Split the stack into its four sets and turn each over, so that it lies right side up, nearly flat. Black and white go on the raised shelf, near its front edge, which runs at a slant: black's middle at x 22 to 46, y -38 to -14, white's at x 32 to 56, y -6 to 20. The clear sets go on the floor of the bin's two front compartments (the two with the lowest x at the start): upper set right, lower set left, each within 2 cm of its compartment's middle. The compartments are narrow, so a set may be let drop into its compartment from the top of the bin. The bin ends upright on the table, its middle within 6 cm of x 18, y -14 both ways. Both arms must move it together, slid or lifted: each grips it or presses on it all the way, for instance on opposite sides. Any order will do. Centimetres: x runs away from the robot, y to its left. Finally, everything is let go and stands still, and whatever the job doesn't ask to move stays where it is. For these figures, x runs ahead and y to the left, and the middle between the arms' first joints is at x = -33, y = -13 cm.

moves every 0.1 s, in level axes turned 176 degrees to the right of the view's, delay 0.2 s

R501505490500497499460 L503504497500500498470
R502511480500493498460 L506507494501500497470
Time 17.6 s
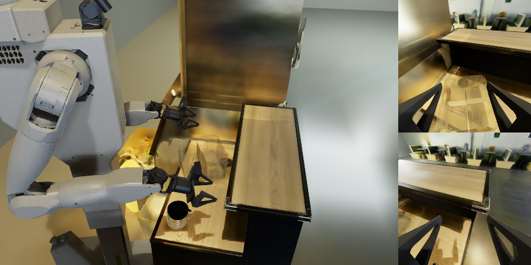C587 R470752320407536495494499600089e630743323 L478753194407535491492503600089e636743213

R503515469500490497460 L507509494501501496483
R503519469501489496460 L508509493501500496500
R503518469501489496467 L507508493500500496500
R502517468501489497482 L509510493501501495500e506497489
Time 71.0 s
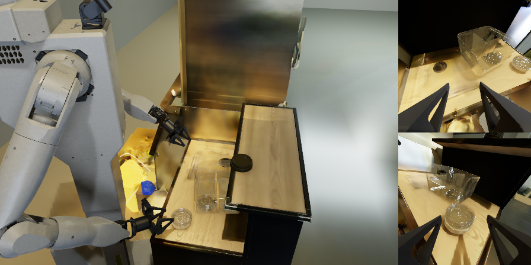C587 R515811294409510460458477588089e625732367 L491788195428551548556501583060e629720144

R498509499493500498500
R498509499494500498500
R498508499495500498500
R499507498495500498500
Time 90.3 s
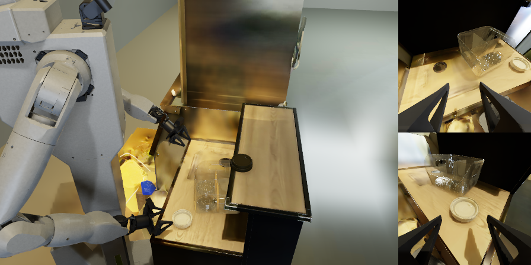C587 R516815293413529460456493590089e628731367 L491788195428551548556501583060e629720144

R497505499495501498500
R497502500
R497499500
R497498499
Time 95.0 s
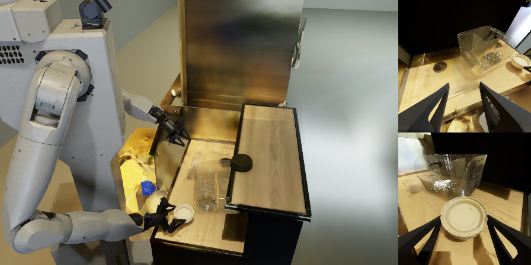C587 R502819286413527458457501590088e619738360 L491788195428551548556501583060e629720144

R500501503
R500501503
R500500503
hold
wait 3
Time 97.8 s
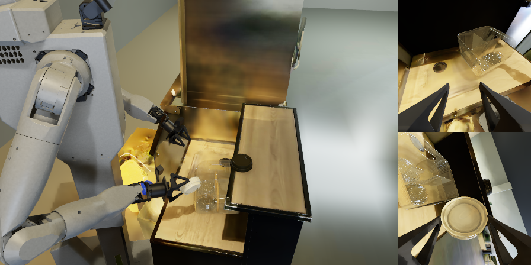C587 R494771287405515473478406527088e616730377 L491788195428551548556501583060e629720144

R477470492518500508500
R477470491519501508500
R477470489519501508500e477509495
R476470485519500508500e481513487
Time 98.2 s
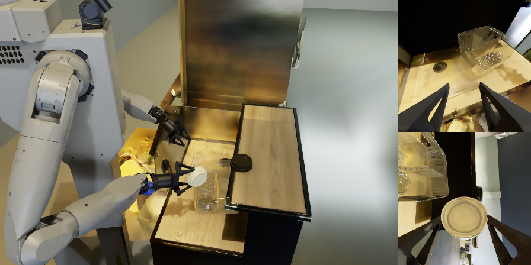C587 R487762284403513477487401500088e606731379 L491788195428551548556501583060e629720144

R477472481518501507500
R481477473517501505500
R477473471517502506500e481521468
R481478481510502506500e500519467
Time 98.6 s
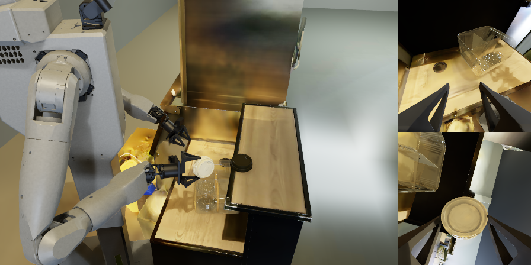C587 R480755278403512481494404471088e598735376 L491788195428551548556501583060e629720144

R484482477510502504500
R490491469514501501500
R490491475511500502500e495514469
R481480478511501505500e492515466
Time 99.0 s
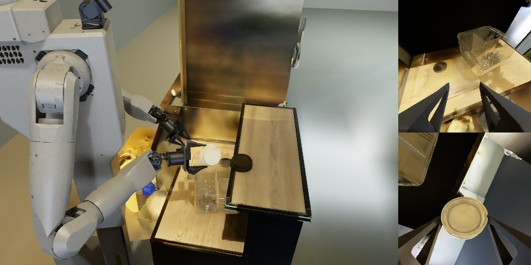C587 R474747270401509486498411454088e593741365 L491788195428551548556501583060e629720144

R482482475515503504500
R491491473511500501500
R486485474511501502500
R481482475515502503500e462505481
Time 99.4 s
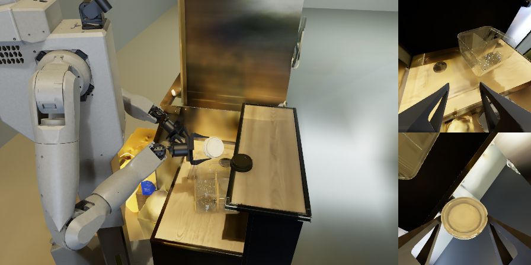C587 R469743260401508489501422437088e588746355 L491788195428551548556501583060e629720144

R483485478512501503500e460501489
R481482474512500504500
R477483475516502504500
R483488479512502502500e435488501
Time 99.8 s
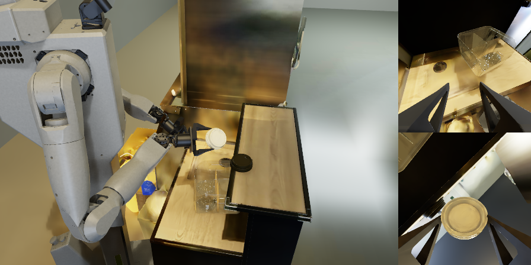C587 R464739252401507492502434425088e577748348 L491788195428551548556501583060e629720144

R479487474515501503500e420480502
R467487477519503504500e409474496
R467490482518504504500e419474495
R462492478520504505500e421473486
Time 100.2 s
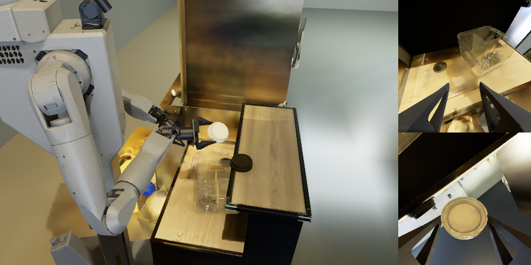C587 R461737243400507494501444417088e561746346 L491788195428551548556501583060e629720144

R457494474523504505500e424472478
R459496477521504504500e433473477
R456497474521504504500e437473471
R454498474521504504500e442473467
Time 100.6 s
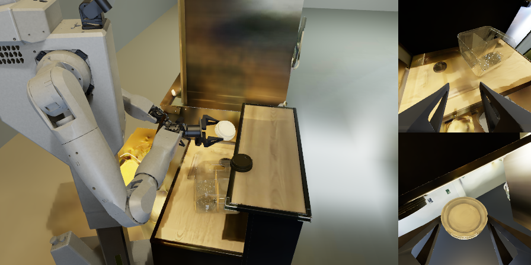C587 R452738239400505499499460408088e542740343 L491788195428551548556501583060e629720144

R458499477518504503500e450474469
R462502480515504503500e459476472
R468503484511502502500
R475504488508502502500
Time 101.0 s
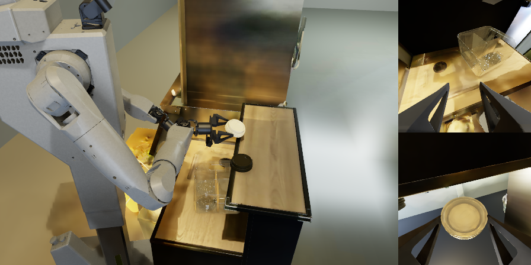C587 R439741231400503504495483402088e526732335 L491788195428551548556501583060e629720144

R483506491507501501500e478483486
R487508492506501500500e475479489
R489501493504500501500
R485492496501501503500
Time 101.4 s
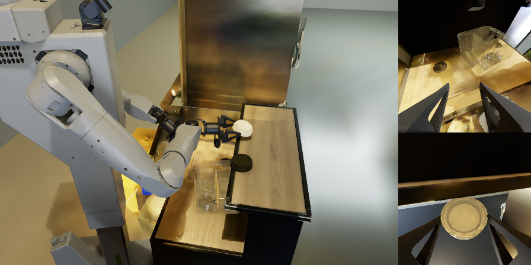C587 R431746227400503506494495400088e517727328 L491788195428551548556501583060e629720144

R489495497501501502500e482483494
R494503497e482483494
R494501496502500501500
R489494497501501502500
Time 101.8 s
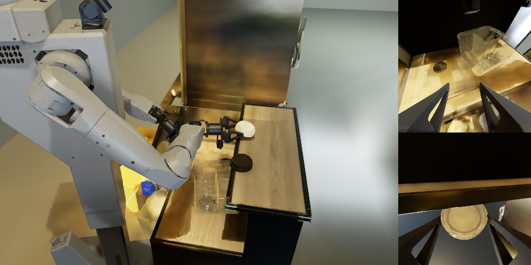C587 R428748226400502507493498400088e512722326 L491788195428551548556501583060e629720144

R491498496
R496500496e493493495
R499499497e494493497
R498495498
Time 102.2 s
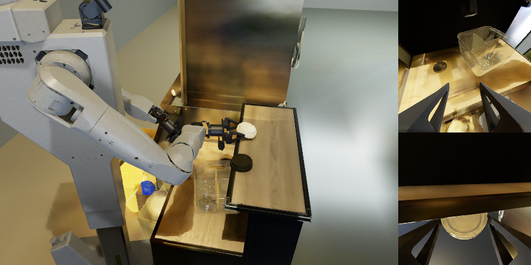C587 R426749226400501508492500400088e509719324 L491788195428551548556501583060e629720144

R497495499
R499497499
R499497499
R499497499
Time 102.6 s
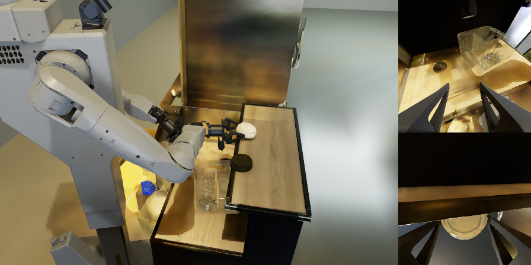C587 R426749225400501507493500400088e508718323 L491788195428551548556501583060e629720144

hold
hold
hold
hold
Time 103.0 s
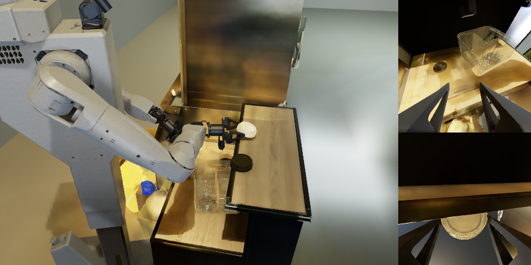C587 R425749225400501507493500400088e508718323 L491788195428551548556501583060e629720144

R500500500501500500514
hold
hold
hold
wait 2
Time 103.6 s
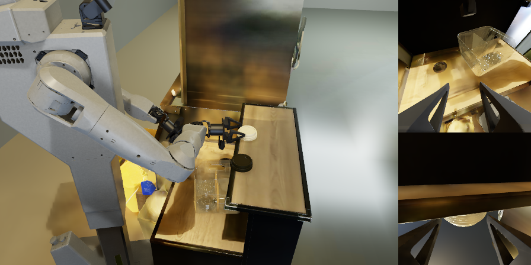C587 R425748225400501508492500400089e507718323 L491788195428551548556501583060e629720144

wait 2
R511498500
R521496498500498500500
R526495497500496500500
R523498498500497499500
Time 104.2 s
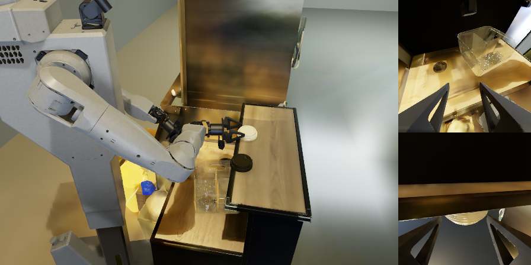C587 R427747225400500508492500400089e507718323 L491788195428551548556501583060e629720144

R517499503
R514500502501499500500
R512500501
R510502501
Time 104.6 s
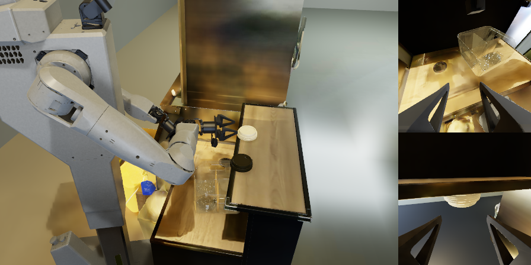C587 R435745224400500505495499400089e508718326 L491788195428551548556501583060e629720144

R509501501500499499500
R509501500
R509501501e506506505
R509502501e507506505
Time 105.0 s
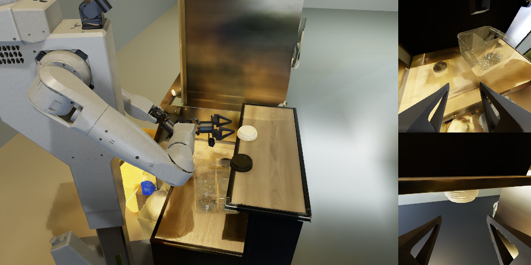C587 R438744223400500504496499400089e508718327 L491788195428551548556501583060e629720144

R508504502
R503503502
R501501502
R500501502
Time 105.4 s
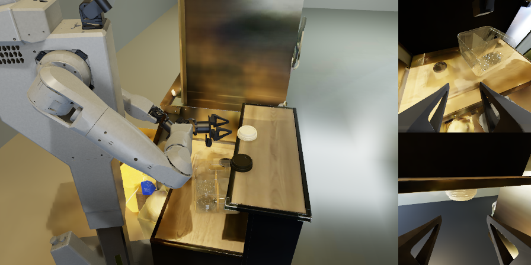C587 R441744223400500503497500400089e510720328 L491788195428551548556501583060e629720144

R500501502
hold
hold
hold
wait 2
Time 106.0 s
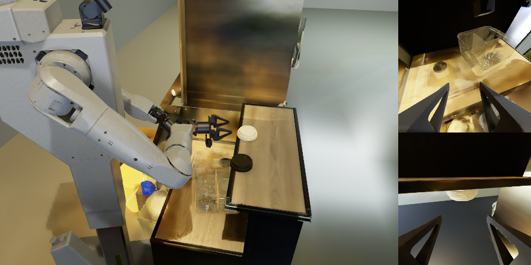C587 R441745223400500503497500400089e510720328 L491788195428551548556501583060e629720144

hold
hold
hold
hold
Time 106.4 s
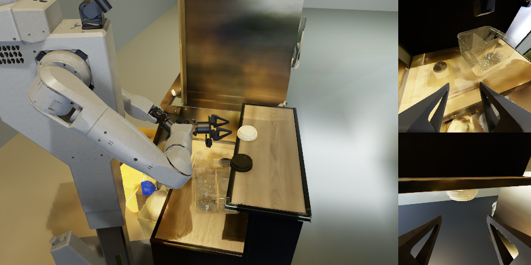C587 R441745223400501503497500400089e510720328 L491788195428551548556501583060e629720144

hold
hold
hold
hold
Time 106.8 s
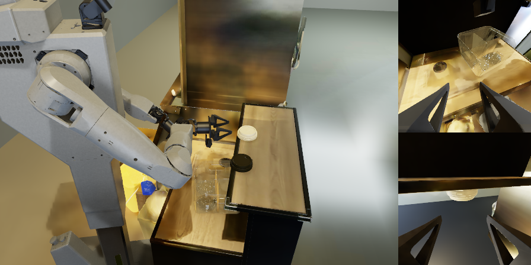C587 R441745223400501503497500400089e510720328 L491788195428551548556501583060e629720144

hold
hold
hold
hold
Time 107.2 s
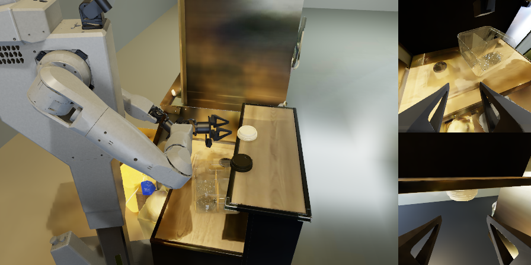C587 R441745223400501503497500400089e510720328 L491788195428551548556501583060e629720144

done
